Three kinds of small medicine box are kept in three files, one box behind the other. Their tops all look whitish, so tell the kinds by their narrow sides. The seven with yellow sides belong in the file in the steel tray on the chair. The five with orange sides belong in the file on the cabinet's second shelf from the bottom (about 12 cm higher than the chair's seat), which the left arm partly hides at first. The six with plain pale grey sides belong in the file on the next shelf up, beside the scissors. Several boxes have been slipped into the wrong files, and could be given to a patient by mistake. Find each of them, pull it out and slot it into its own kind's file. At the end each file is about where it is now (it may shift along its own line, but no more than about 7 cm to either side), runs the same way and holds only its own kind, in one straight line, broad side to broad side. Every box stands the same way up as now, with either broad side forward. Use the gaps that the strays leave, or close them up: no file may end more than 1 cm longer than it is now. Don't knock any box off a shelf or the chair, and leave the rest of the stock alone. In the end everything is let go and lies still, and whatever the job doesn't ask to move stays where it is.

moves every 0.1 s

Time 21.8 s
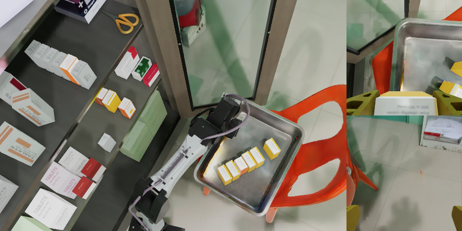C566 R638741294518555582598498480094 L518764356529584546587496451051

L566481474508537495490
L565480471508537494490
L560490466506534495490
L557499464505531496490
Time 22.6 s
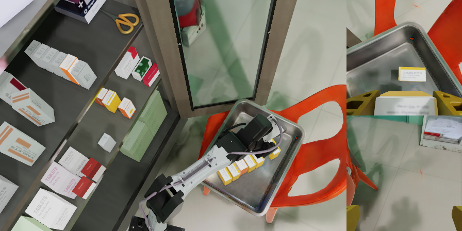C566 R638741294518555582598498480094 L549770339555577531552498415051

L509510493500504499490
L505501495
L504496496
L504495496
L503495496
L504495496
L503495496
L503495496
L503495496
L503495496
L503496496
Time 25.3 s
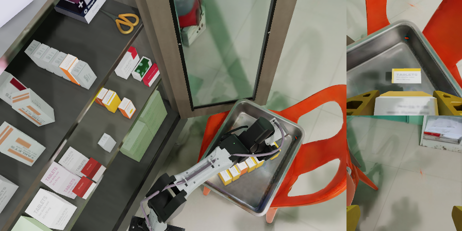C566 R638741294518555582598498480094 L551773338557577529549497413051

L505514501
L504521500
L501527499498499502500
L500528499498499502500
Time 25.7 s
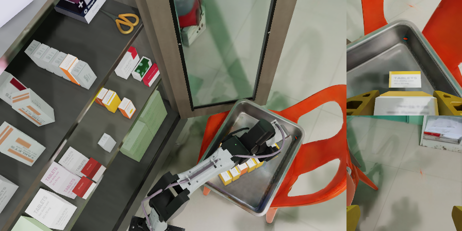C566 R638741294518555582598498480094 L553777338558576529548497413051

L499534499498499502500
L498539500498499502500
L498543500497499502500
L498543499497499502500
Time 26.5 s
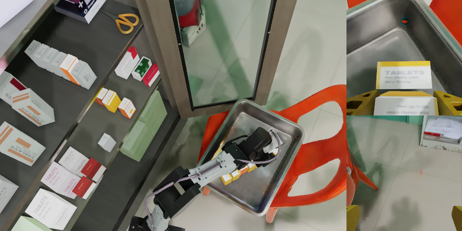C566 R638741294518555582598498480094 L553795337557577529548497412051

L499505500499498500540
L500505501499498500540
L501493502501498499524
L503480504502499497500
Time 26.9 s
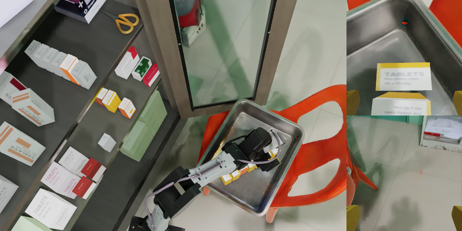C566 R638741294518555582598498480094 L553795338558576529548497412092

L502467506503499496500
L502453509504498495500
L492449504503499497500
L481449498503499498500
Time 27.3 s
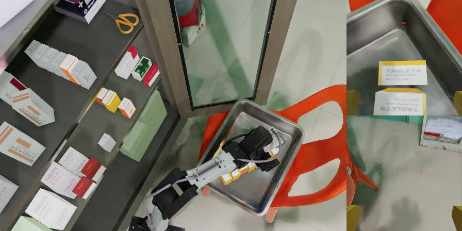C566 R638741294518555582598498480094 L552790336556578528548497412093

L463456487502499501500
L450465479500500503500
L442482476498499506500
L444493478496498507500
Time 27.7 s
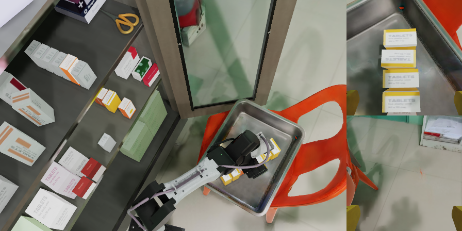C566 R638741294518555582598498480094 L539782329553581526547498412093

L459506485497498506500
L472514492498498504500
L486519499
L493521504
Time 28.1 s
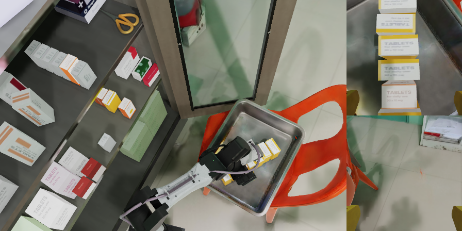C566 R638741294518555582598498480094 L530787323548585523547497412093

L496511506
L494507505
L495505505
L495504505
L495504505
L495505505
L495505505
L494505505
L494505505
L494505505
L495504505
L495504505
L495504505
L492511508499497502500
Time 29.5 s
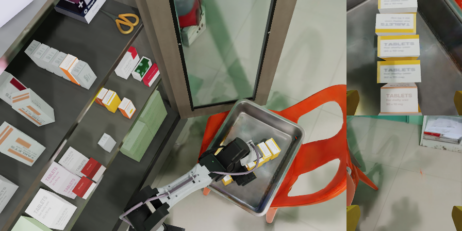C566 R638741294518555582598498480094 L530788324549584524547498412093

L490518510499496503500
L490525509499496504500
L491528508499497504500
L492524507500497503500
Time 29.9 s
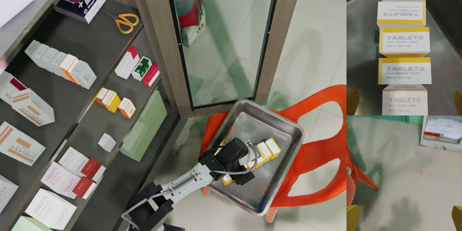C566 R638741294518555582598498480094 L529795325548585524549498413093

L493521507500497502500
L494514506
L494509505500498502500
L497504502500499501500
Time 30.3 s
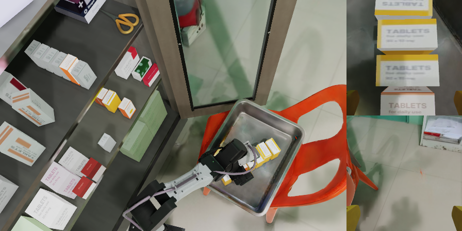C566 R638741294518555582598498480094 L529798326548585524549498413093

L501500499500500500500
hold
hold
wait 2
L499500500500500500460
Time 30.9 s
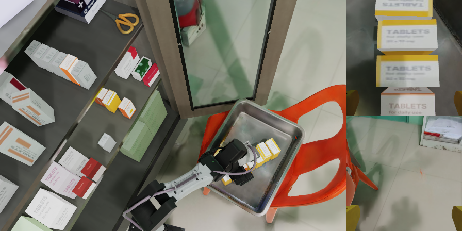C566 R638741294518555582598498480094 L529798326548584524549498413083

L500500500500500500460
L500500500500500500462
L500500500500500500480
L500500500500500500490
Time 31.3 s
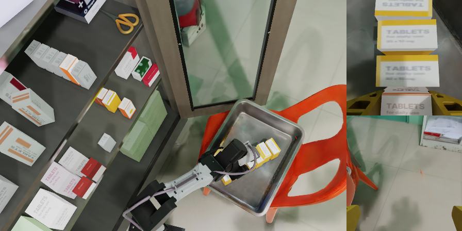C566 R638741294518555582598498480094 L529798326548584524549498413040

L500500500500500500494
L500500500500500500494
L500500500500500500494
L502491502501500498486
L505482504503500497490
L505474505503500496490
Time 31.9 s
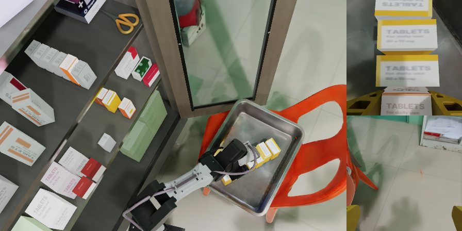C566 R638741294518555582598498480094 L528798326547585524549497413040

L506466506504500496490
L506453506504500495490
L506440507505500493490
L505432508506500492490
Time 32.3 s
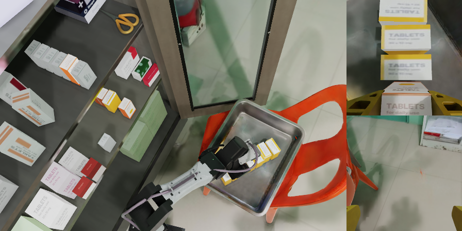C566 R638741294518555582598498480094 L528791325546586523549497413040

L505431507506500492490
L501432510505499494490
L497432514504497496490
L490437521503491498490
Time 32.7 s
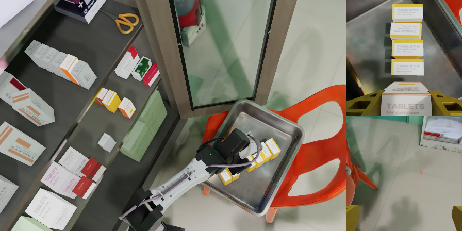C566 R638741294518555582598498480094 L527775326545586523550497414040

L484444527502486498490
L474462535500476499490
L466478540497467501490
L461491541496463502490
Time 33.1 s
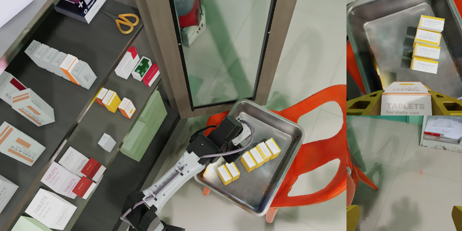C566 R638741294518555582598498480094 L519765335539587529567495426040

L459496540496461502490
L457496538498461501490
L456494537499460501490
L454492534500460501490
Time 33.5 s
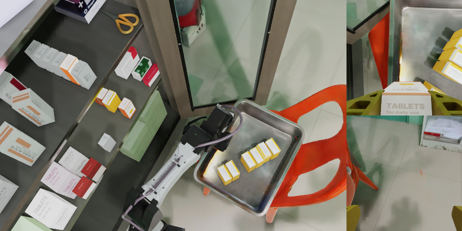C566 R638741294518555582598498480094 L506767346523591535590495456040

L452492533501460501490
L450491531502460501490
L449491529502460501490
L448491527503460501490
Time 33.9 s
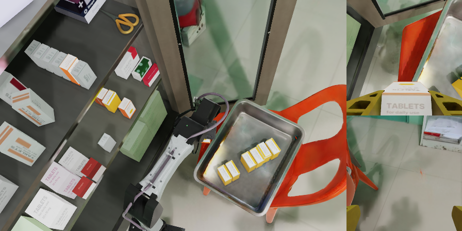C566 R638741294518555582598498480094 L492767354506592538600496493040

L447490525504460502490
L446490522506460502490
L445489520507460503490
L443488517507460503490
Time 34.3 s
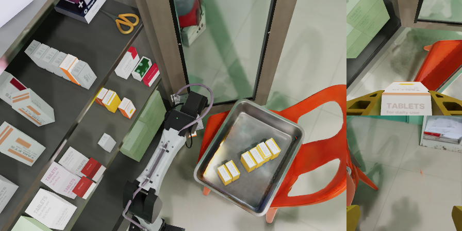C566 R638741294518555582598498480094 L476767359489592538595499530040

L442487516507460504490
L442486513509461505490
L442486511510461505490
L440486510509463506490
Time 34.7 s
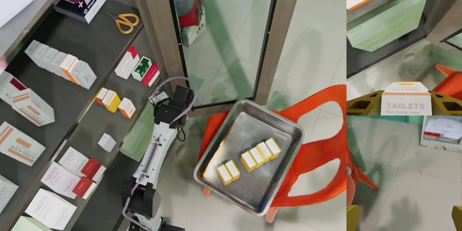C566 R638741294518555582598498480094 L459766362473590533578500563040

L439486510509464506490
L439488515508468506490
L440490518507472505490
L444492522505479505490
